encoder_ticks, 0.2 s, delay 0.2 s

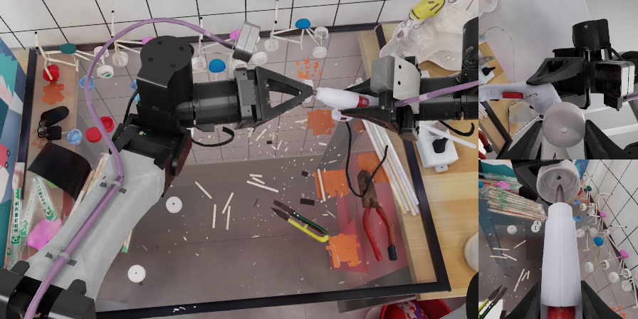R joints -13 99 90 -72 -64 -96, 362 -159 280, 27 86 -43, 95 -17 25, 24. L joints -22 98 70 19 63 -62, 359 -78 319, 7 -99 -7, -33 -9 94, 28. Camera 56 28 853, 38 -3 -93, -8 -100 0
1898,3176,3073,1231,1318,953,24,1794,3165,2841,2267,2769,1339,28

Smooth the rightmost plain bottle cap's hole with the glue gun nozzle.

1898,3170,3071,1238,1316,951,9,1794,3165,2841,2267,2769,1339,22
